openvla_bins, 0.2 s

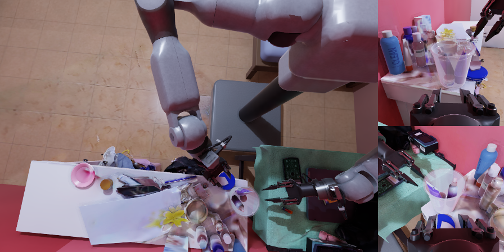R 138 211 694, 48 62 62, -71 69 -14, 43. L 311 278 743, -88 27 39, -21 -96 19, 39. Camera 879, 0 -16 -99

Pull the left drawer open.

119 123 143 123 135 154 127 148 138 128 128 147 146 96
